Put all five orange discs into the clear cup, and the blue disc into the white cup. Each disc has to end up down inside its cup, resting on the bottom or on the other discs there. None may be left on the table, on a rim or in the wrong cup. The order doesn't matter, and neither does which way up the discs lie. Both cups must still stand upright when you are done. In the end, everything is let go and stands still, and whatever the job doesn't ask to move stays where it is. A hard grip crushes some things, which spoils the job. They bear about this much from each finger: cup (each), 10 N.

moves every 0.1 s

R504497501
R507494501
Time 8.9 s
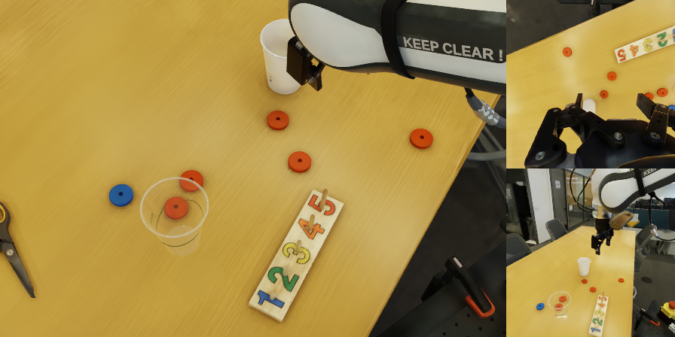C557 R531652385512598515423519439085e596564283

R515502504
R523510507499500501500
R529521509
R532529511499499502500
R532534511499498502500
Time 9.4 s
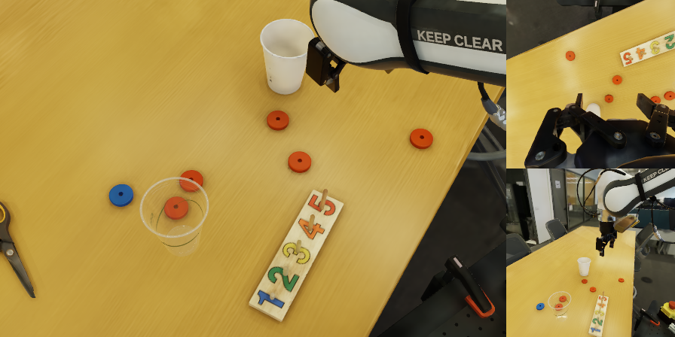C557 R537656388511599513422517440085e597564283

R531536511498498502500
R530536511498498502500
R529536512498498503500
R528536513498498503500
R528537513498498503500
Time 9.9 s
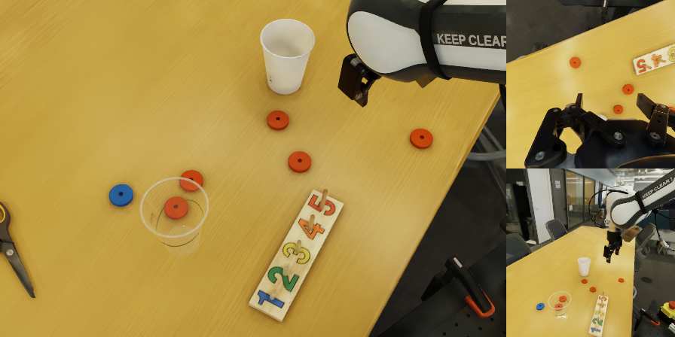C557 R549670392508599509422512439085e597564287

R527537512498499503500
R527537512498499503500
R526537512498499503500
R526537512498499503500
R525537511497499503500
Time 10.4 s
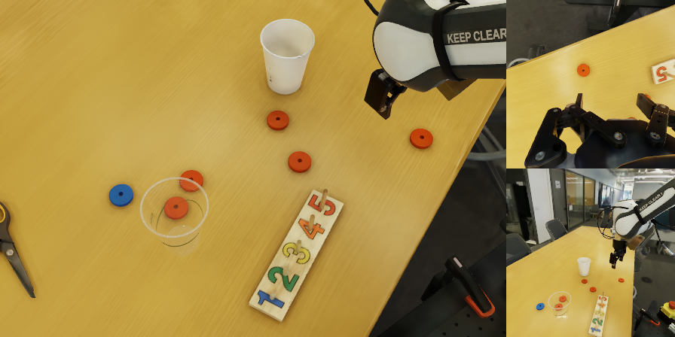C557 R559684396506600506421508439085e595563294

R524538511497499504500
R523539511497499504500
R523540511497499504500
R521541511498499504500
R520540510498499503500
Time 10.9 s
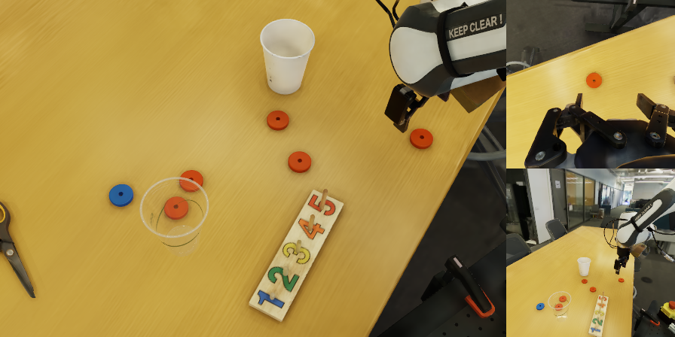C557 R568698399503600501421503438085e592564304

R514530508499499503500
R511528506
R508524506
R507522506
R506519505500499502500
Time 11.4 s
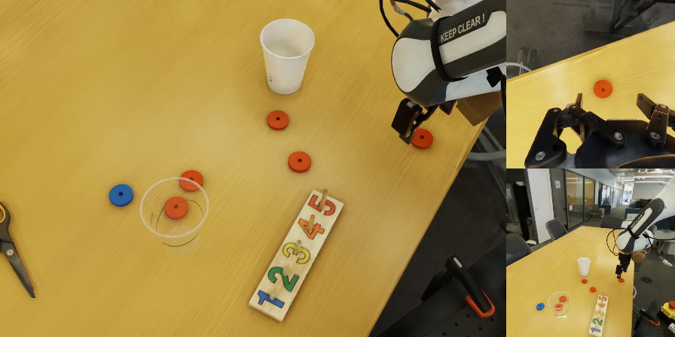C557 R572708401501600500421501438085e589566313

R505517504
R504514504
R503512504
R502511504
R502510504
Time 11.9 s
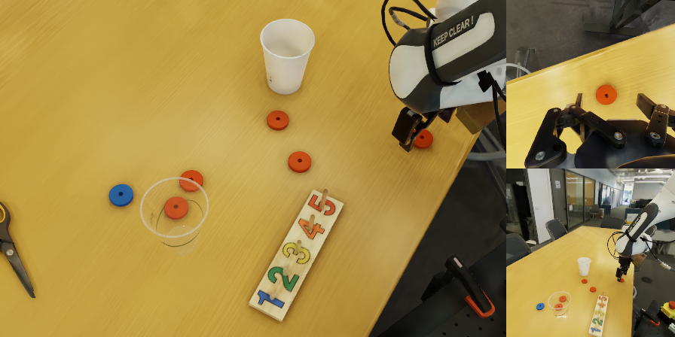C557 R573712401501600499422500438085e587567317

R502510504
R502509504
R502506504
R502504504
R501501504
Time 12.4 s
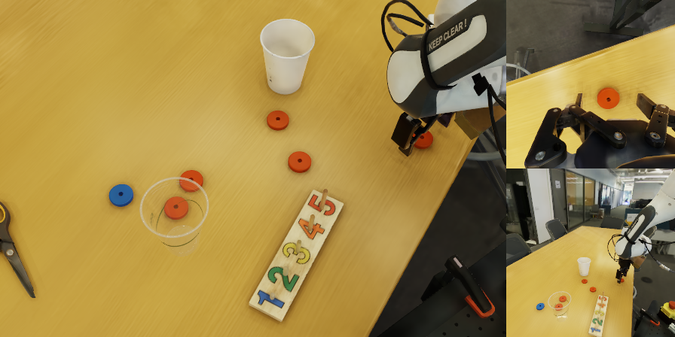C557 R573716401501600499422500438085e586568320

R501500504
R501499504
R501499504
R501500503
R501500502
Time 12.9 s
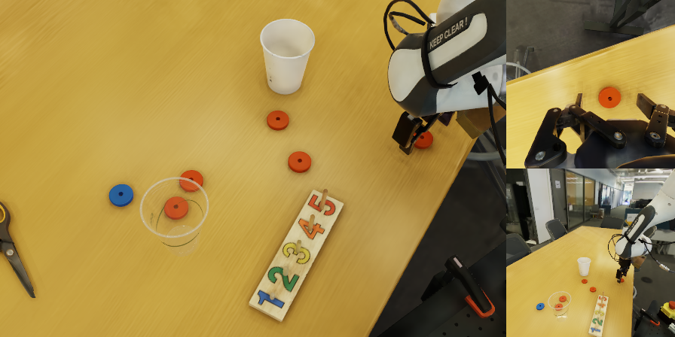C557 R573716402500600500422500438085e586568320

hold
hold
hold
hold
R499500500500500500460
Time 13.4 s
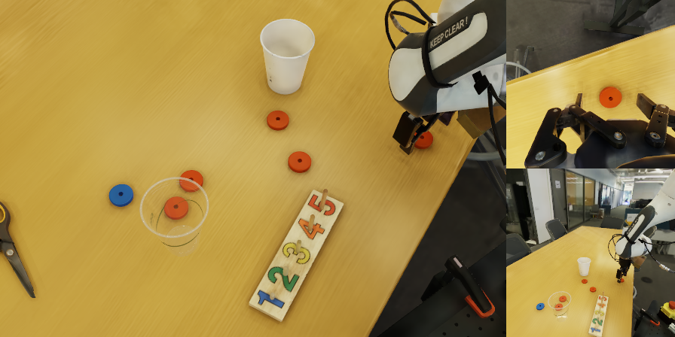C557 R574716402500600500422500437085e586568320

R499500500500500500460
R499500500500500500460
R499500500500500500460
R499500500500500500460
R499500500500500500460
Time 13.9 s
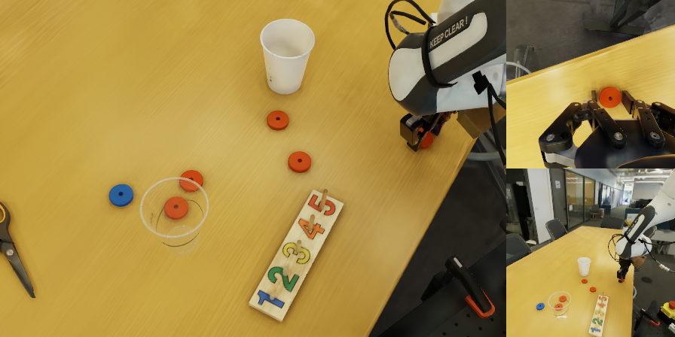C557 R574716402500600500422500437043e586568320

R499500500500500500460
R499500500500500500463
R498490499500500500463
R498480499500500500463
R487467493
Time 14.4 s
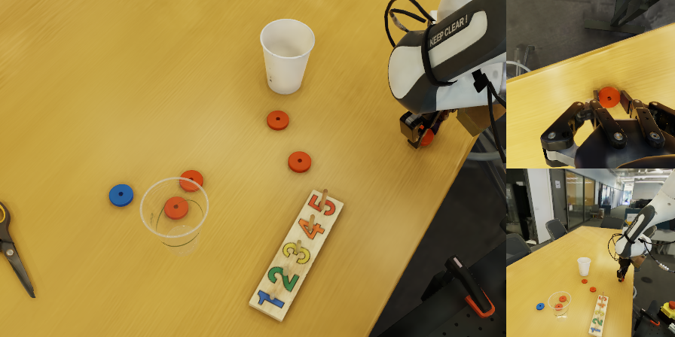C557 R573714403500600501422500437037e586568319

R476454485
R467452479
R462455474
R462463471
R464471469
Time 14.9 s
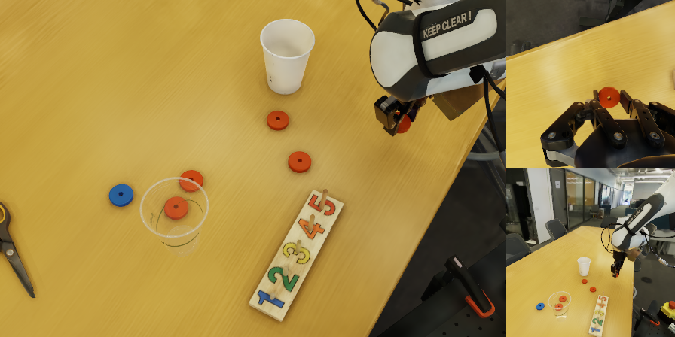C557 R559701399498600501423499436037e588565309

R466477468499502498490
R467480468499502497490
R467482469499502497490
R466482469500502497490
R466482470
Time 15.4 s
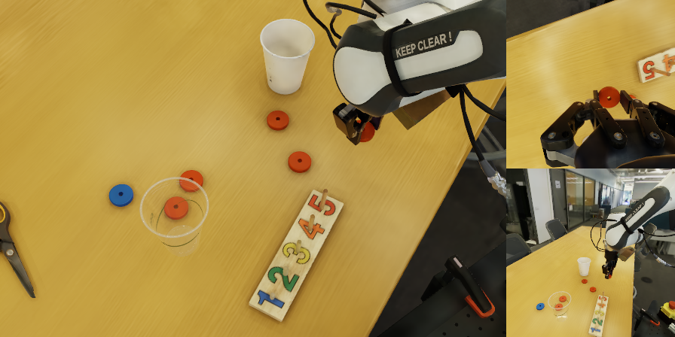C557 R543696391498600500423499436037e588564303

R467482471
R467482472
R467481473
R466481475
R465481475
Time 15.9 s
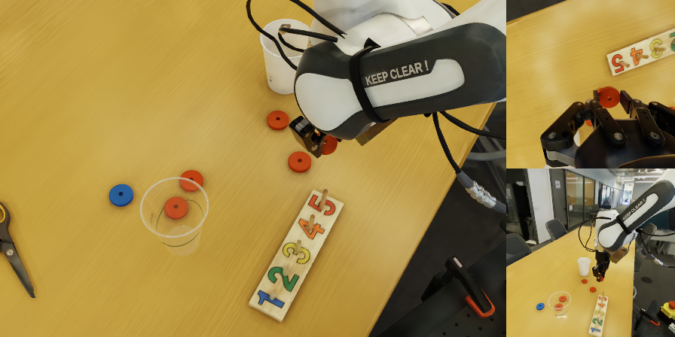C557 R528692383499600501423500436037e588564300

R464481475499503499490
R464481475499503499490
R464482475499503499490
R463482476499503498490
R463483476499503498490
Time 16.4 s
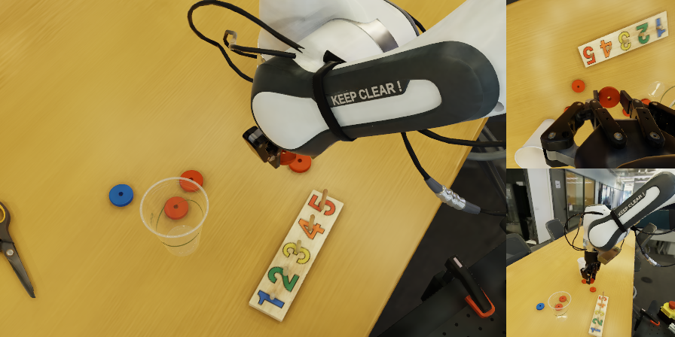C557 R512686375498600501423499436037e586564298

R462484476499503498490
R462486477499503498490
R462487478498503498490
R461488479498503497490
R461489479498503497490
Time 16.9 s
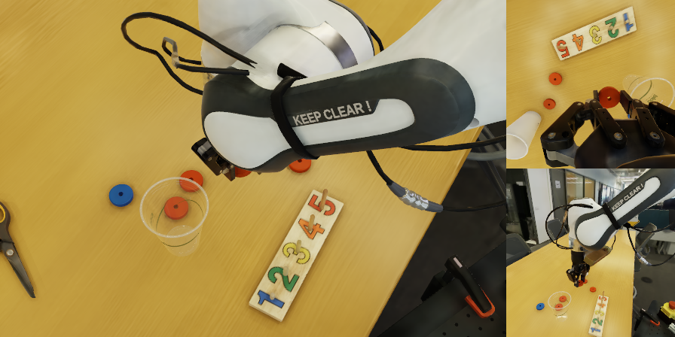C557 R496681367498600501424499436037e583564299

R460491480499503497490
R461494480499503497490
R473496486499503497490
R477500489499503497490
R481503492499503497490
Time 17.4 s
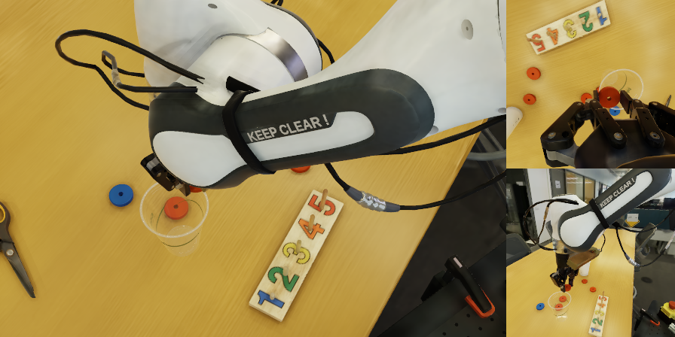C557 R483680360497600500423498436037e578565302

R483504492500503497490
R486504493500503497490
R490506495501503497490
R494507498501502497490
R497508500501502497490
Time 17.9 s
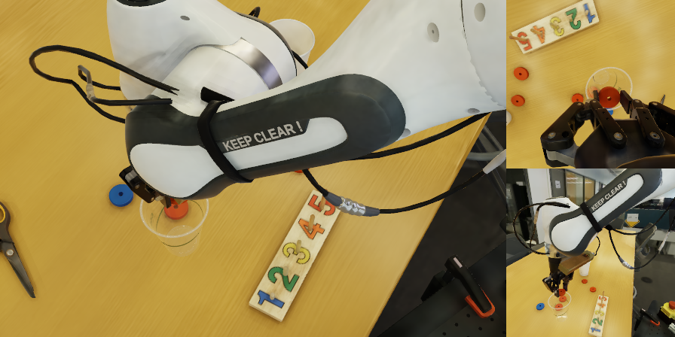C557 R477682357498600498423497436037e574566304

R498508501502502497490
R498508502502502497490
R497508502503502498490
R497508502503502498490
R499505503503502498490
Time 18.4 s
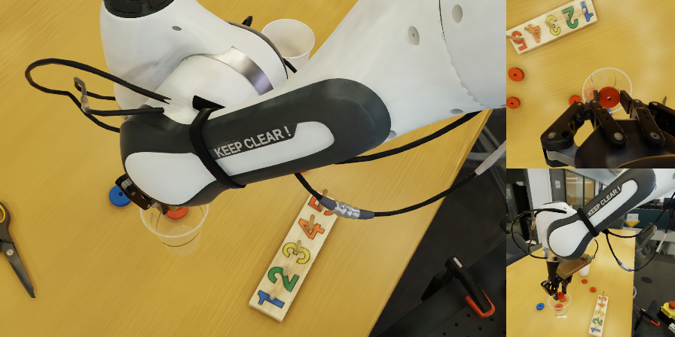C557 R476685356498600497423497436037e572567306

R501503503503502498490
R501500504503502498490
R502499504503502498490
R502499504503502498490
R502499503503502498490
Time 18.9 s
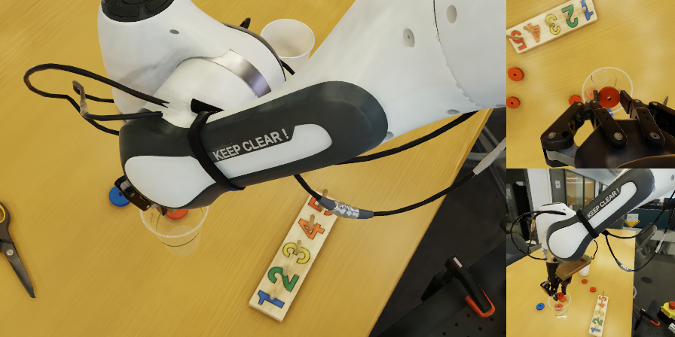C557 R476685356499600499423498436037e571567306

R502500502502502498490
hold
hold
hold
hold
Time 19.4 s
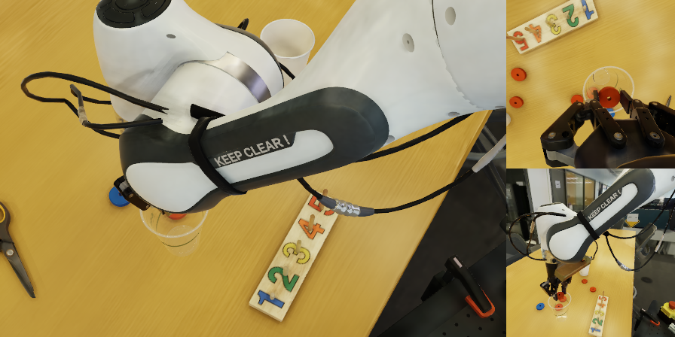C557 R476686357500600500422500438037e571567307

hold
R500509500
R498518499
R498526499
R496531500
R496530500
R497526500
